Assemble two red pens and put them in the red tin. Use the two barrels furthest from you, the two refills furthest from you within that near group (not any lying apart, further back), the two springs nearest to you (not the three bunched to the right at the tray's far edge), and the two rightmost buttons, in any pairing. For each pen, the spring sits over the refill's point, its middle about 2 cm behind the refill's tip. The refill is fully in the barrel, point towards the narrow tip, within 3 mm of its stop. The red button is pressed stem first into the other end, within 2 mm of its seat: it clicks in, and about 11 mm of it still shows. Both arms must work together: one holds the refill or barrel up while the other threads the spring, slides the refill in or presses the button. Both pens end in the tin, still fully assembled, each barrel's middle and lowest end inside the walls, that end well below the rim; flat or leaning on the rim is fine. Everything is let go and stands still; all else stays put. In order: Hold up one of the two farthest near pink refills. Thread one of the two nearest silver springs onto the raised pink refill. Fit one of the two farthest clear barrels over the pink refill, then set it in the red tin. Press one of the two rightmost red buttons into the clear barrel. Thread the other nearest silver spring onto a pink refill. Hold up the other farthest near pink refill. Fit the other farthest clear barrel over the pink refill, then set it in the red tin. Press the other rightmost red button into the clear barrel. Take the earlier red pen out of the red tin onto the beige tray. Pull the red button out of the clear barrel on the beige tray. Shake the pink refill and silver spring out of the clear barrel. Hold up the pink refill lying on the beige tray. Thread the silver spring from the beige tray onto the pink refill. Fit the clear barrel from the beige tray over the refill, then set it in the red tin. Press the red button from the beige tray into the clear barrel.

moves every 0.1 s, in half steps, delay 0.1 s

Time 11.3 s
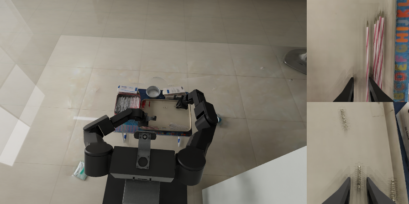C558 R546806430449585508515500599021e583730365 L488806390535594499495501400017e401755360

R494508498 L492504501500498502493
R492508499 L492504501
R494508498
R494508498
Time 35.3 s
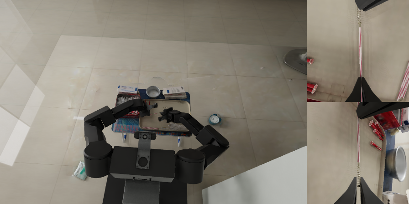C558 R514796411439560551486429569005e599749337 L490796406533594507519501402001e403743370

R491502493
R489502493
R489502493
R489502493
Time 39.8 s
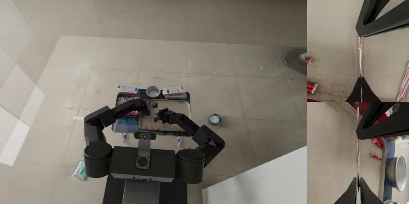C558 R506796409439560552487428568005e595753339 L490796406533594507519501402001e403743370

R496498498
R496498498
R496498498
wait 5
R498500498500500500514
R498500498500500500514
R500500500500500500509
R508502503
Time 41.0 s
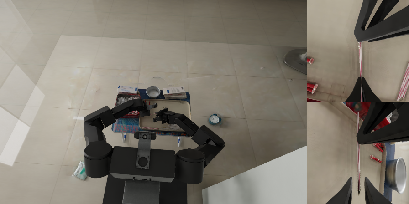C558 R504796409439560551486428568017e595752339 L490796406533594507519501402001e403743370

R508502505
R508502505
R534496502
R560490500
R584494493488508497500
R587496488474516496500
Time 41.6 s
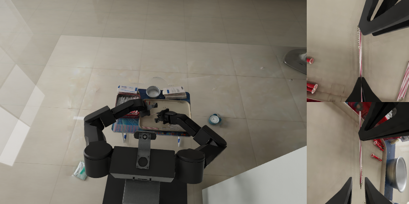C558 R511796406438563548488433573017e598750337 L490796406533594507519501402001e403743370

R573492487472518496500
R567490488472516498500
R571492487472518498500
R578498491470520496500
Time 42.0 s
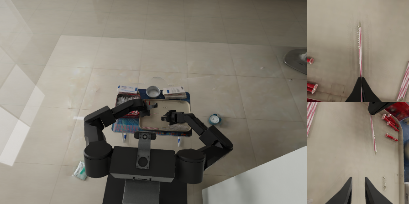C558 R522795400443573537496453588017e604746333 L490796406533594507519501402001e403743370

R582500491468520496500
R586504494468522494500
R588498498469522492500
R584494500472520494500
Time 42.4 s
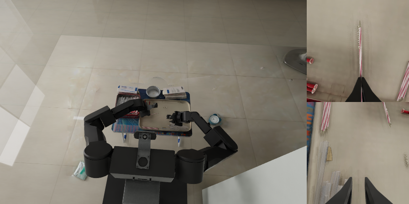C558 R533797394446582522507479597017e608742330 L490796406533594507519501402001e403743370

R561496510486514495500
R557502508486512493500
R550504499482512495500
R556504504484514495500
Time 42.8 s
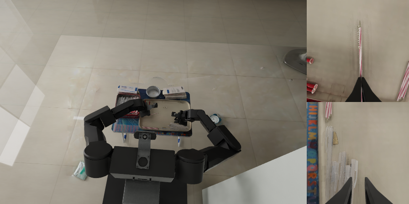C558 R540796393448584514514492599017e611739330 L490796406533594507519501402001e403743370

R550502505488512495500
R537508510496506494509
R525510510500504496509
R525514508500504496505
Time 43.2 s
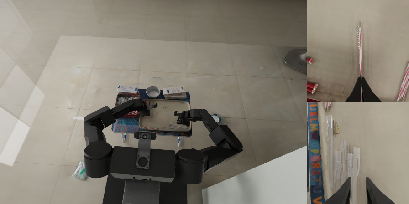C558 R545798392449585510517499598024e612737330 L490796406533594507519501402001e403743370

R520514507
R518516505498504496500
R516518503498504496500
R514514503
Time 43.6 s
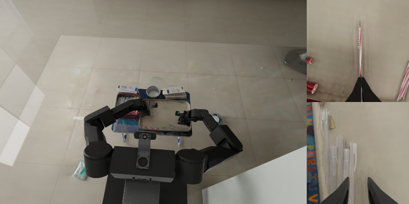C558 R547800393449585511519499598024e612737330 L490796406533594507519501402001e403743370

R512512501
R510510501
R508510499
R508510499
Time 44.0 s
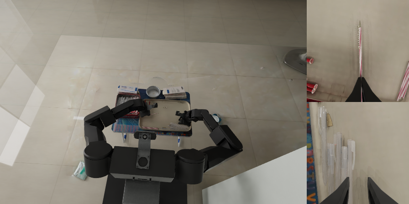C558 R547800393450586511519499598024e612737330 L490796406533594507519501402001e403743370

R508508499
R504506500
R502504500
R502504498
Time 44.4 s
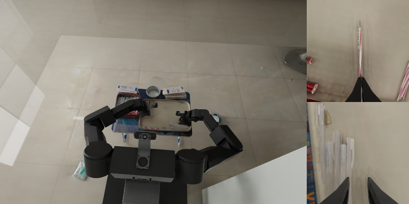C558 R548801394450586511520499598024e612737330 L490796406533594507519501402001e403743370

hold
hold
hold
hold
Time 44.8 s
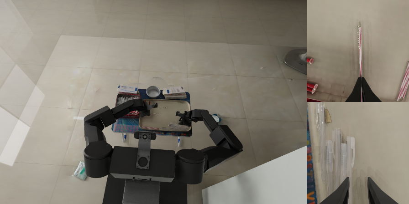C558 R548801393451586511520499598024e612738329 L490796406533594507519501402001e403743370

R500504498
R498508494
R497512490
R497508492
R496502496
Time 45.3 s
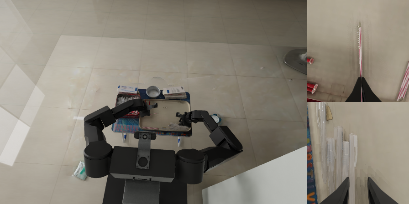C558 R548804392451586510520500598024e612738329 L490796406533594507519501402001e403743370

R496496500
R496496500
R496496500
R496496500
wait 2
R498504500
R498510498
R498514498
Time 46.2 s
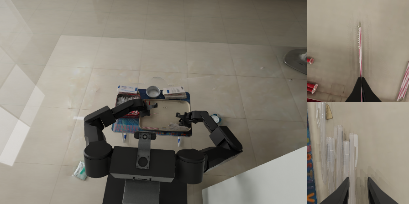C558 R548804392451586511519499598024e611738329 L490796406533594507519501402001e403743370

R498514502
R498516504
R504516504
R506512502
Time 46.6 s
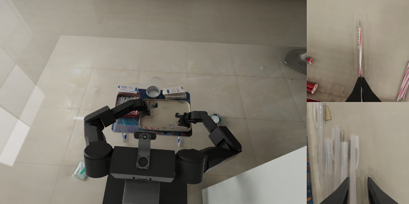C558 R547806393450586511519498598024e611739329 L490796406533594507519501402001e403743370

R504506500
R504506500
R502504500
R504504500
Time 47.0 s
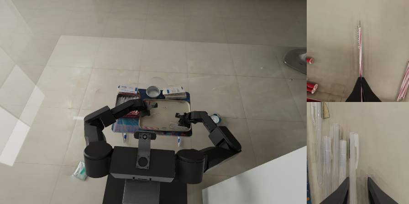C558 R548806393450586511520498598024e611739329 L490796406533594507519501402001e403743370

hold
hold
hold
R498500500500500500495
R498500500500500500495
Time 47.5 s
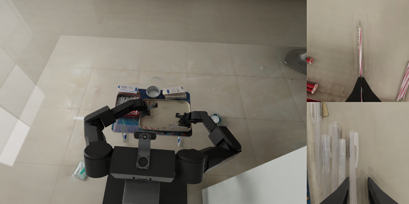C558 R548806393450586511520499598023e611740329 L490796406533594507519501402001e403743370

R498500500500500500490
R500500500500500500490
R500500500500500500492
R500500500500500500494
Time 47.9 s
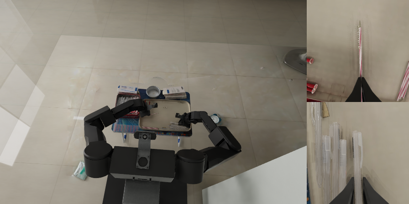C558 R548806393450586511520499598009e611740329 L490796406533594507519501402001e403743370

R500500500500500500495
R500500500500500500495
R500500500500500500495
R500500500500500500495
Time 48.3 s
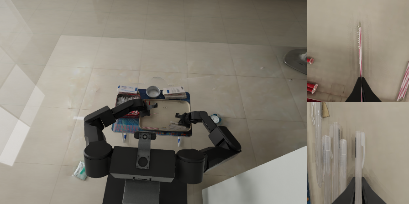C558 R548806392450586511520499598008e611740329 L490796406533594507519501402001e403743370

R500500500500500500505
hold
hold
hold
R500482502
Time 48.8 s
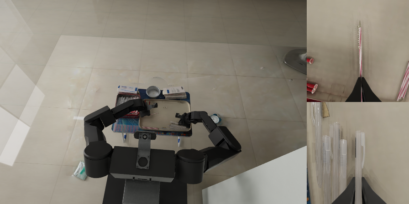C558 R548806392450586511520499598008e611740329 L490796406533594507519501402001e403743370

R498466502502500500500
R495456512520500495500
R491454515534500492500
R491458511538498494500
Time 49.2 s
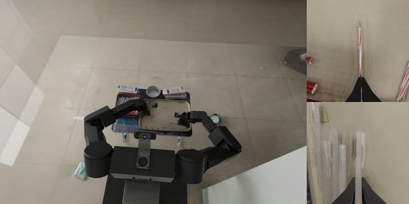C558 R546802395454586520521489597008e611740328 L490796406533594507519501402001e403743370

R488470505536498494500
R483476509534500494500
R477474516536500494500
R471478522536500494500
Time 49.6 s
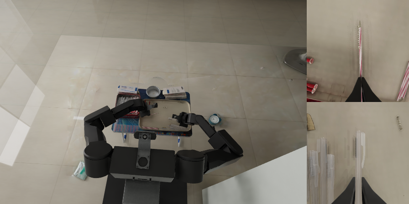C558 R544799399460581542521463591008e612742324 L490796406533594507519501402001e403743370

R463484520534498494500
R453486521534496496500
R453486519534496498500
R459490515530498496500
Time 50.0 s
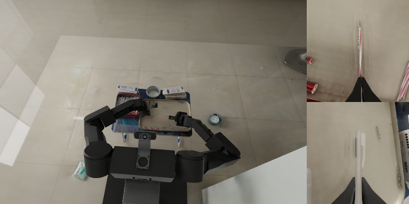C558 R539797406465570563518440577008e609747322 L490796406533594507519501402001e403743370

R465494510524498496500
R464494504518496499500
R476494500510498501500
R480492497504494502500e492512497
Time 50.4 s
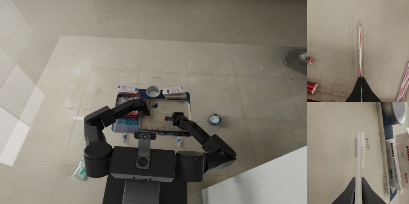C558 R535797408467562571517430569008e606751322 L490796406533594507519501402001e403743370

R480492497502492502500
R476490502502492504500
R480488505504492502500
R485488509504492500500
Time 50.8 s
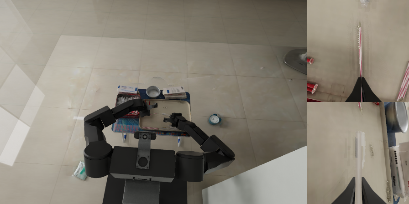C558 R531798406463562569514430570008e605753322 L490796406533594507519501402001e403743370

R487486509
R495484512
R499484514
R501484514
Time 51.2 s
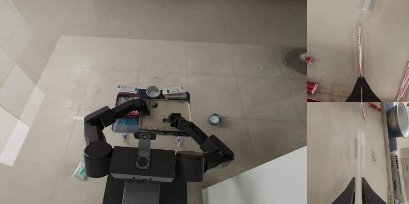C558 R529799406461562568512430571008e605753323 L490796406533594507519501402001e403743370

R501484514
R501488510
R500494504
hold
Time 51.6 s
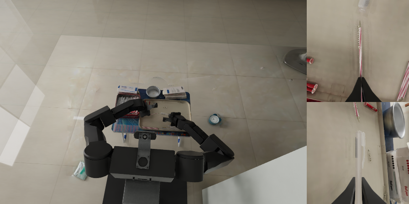C558 R530797407461561569512429570008e605753324 L490796406533594507519501402001e403743370

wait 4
R494496502
R488494501
R482492501500498500500
R484494499
R490496499
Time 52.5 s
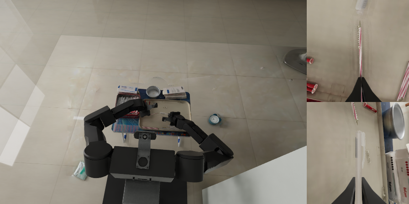C558 R528796408462561569512429569008e604753324 L490796406533594507519501402001e403743370

R494500496
R494500496
R494500496
R494500496
R496500496
R496498498
R498498498
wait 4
R498500498500498500500
R494500498500496500500
R490500499
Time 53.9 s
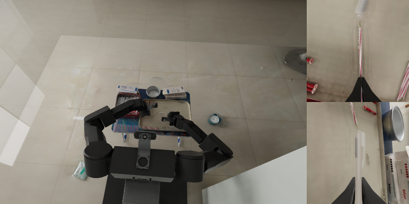C558 R527796408460562568510429570008e603753325 L490796406533594507519501402001e403743370

R488498499
R488498499
R494498500
R500500500
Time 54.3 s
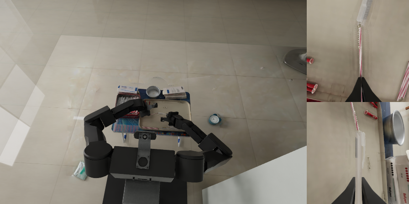C558 R525796407459561568510429570008e603754326 L490796406533594507519501402001e403743370

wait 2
R496502500
R492502499
R490502499500496500500
R490504499500492502500
R494504502500488500500
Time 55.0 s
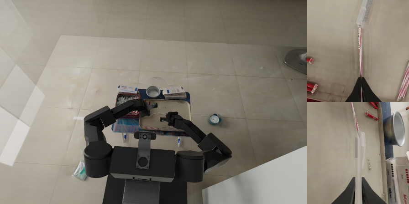C558 R524796408458561567509429570008e603753326 L490796406533594507519501402001e403743370

R496504502500484500500
R498504506500482500500 L504500500
R498506506498480500500 L506500500
R496506506498480498500 L506498500
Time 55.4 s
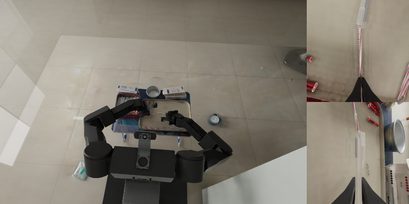C558 R524796410450561562501429570008e603751329 L489796407533594507519501402001e403743370

R497506508500480498500 L506498498
R496506502500484500500 L506498498
R496506502498486500500 L506498498
R492508505498482500500 L506498498
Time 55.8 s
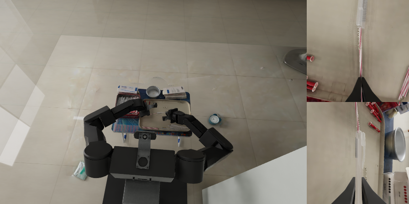C558 R523796412444561556493429570008e603748333 L489796407533594507520501402001e403743370

R492506507498480500500 L506498498
R492508501498488500500 L506498498
R492508497 L506498498
R491508493 L506498498
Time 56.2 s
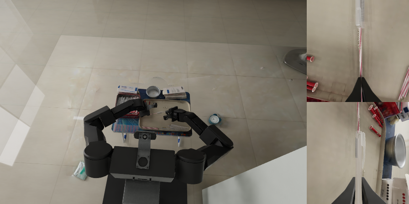C558 R523796413440561552487429569008e603745336 L489796407533594507520501402001e403743370

R492508495 L506498498
R492508495 L506498498
R492508495 L506498498
R492504495 L504498498
R492504495 L504498498
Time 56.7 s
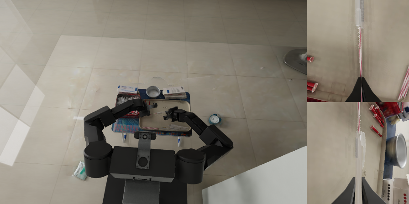C558 R523797413440561551486429569008e603746336 L489796407533594507519501402001e403743370

R492502497 L504498498
R492500497 L504498498
R494498496 L504498498
R494498496 L504498498
R494498496 L504498498
R494498498 L504498498
R494498498 L504498498
R494498498 L504498498
R494498496 L504498498
R494498498 L504500498
R494498498 L504498498
R494498500 L504498498
R494498502 L504498498
R494500502 L504498498
R494500502 L504498498
R492500505 L504498498
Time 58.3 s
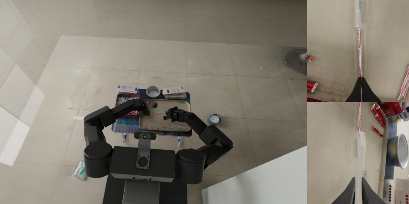C558 R523798413440561551486429569008e603746336 L489796407533594507519501402001e403743370

R492498505 L504500498
R492496503 L504498498
R509494507 L492502503
R511492507 L492502503
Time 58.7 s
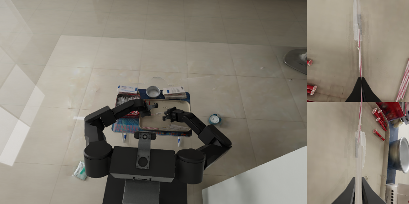C558 R521798413439561550486430570008e602747337 L491796406533594507518500402001e404743370

R511492507 L492502503
R511492507 L492502503
R511494507 L492502503
R511494507 L492502503
R510494505 L494502502
R510496505 L494502502
R510496505 L494502502
R506496504 L494502502
R504498504 L496502502
R504498504 L496502502
R504498502 L496502502
R504500502
R504500500
R504500502
R504500502
R504502500
R504502500
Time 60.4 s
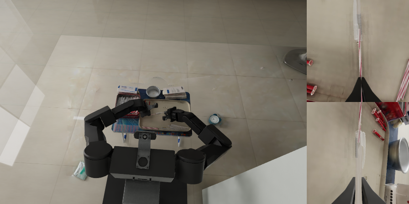C558 R521798413439561550485429569008e602746337 L491796406534594507519501402001e404743370

R504502500
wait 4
R500498500
R496494500
R486494499
R478496497
R468498496
R464498494
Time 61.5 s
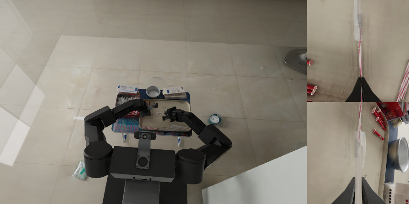C558 R521797413440562551485429569008e602746337 L491796406534594507519500402001e404743370

R457500493
R457498491498496506500
R455496489498496506500
R451496489498496506500
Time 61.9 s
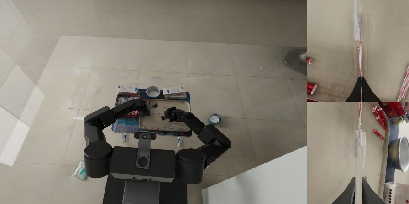C558 R520798413442563551485430570008e601747338 L490796407533594507519500402001e404743370

R445496486498494506500
R445496486499494508500 L504498498
R445496484499494508500 L506498498
R447496483499494508500 L508498497
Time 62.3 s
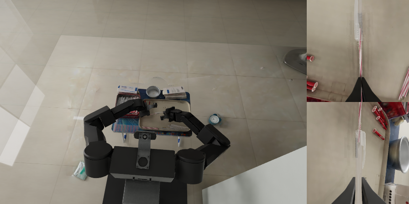C558 R519798414444564552485430570008e600747338 L489796407532594507520501402001e403743370

R447494483499492510500 L508498497
R447492483499492510500 L508498497
R449492483499492510500 L508498497
R449494483499492510500 L508498497
R449494483499492510500 L508498497
R449490485501492510500 L508498497
R451490485499492510500 L508498497
R451492485499492508500 L508498497
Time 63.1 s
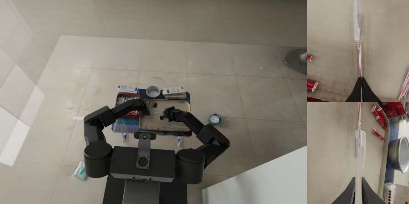C558 R518798414444564552485430570008e599748339 L489796407532594507520501402001e403743370

R453492485499492508500 L508498497
R480500493
R498502498 L496500498
R498504498 L496500500
